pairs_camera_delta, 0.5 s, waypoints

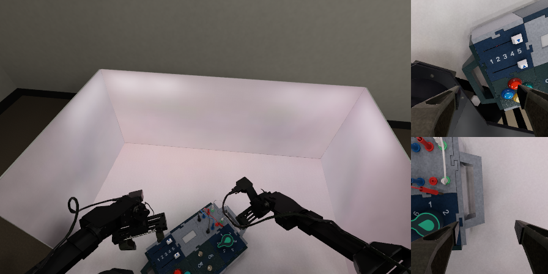R 158 284 776, -17 50 85, 81 -42 41, 68. L -181 327 664, 5 76 65, 96 -21 18, 68. Camera 927, 2 -68 -74

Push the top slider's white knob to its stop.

R: position x=+4 y=+0 z=-3 rotation rx=-0.4 ry=+0.0 rz=-0.1 grip=+1 | L: position x=+1 y=+1 z=+0 rotation rx=+0.2 ry=+0.1 rz=-0.4 grip=+1
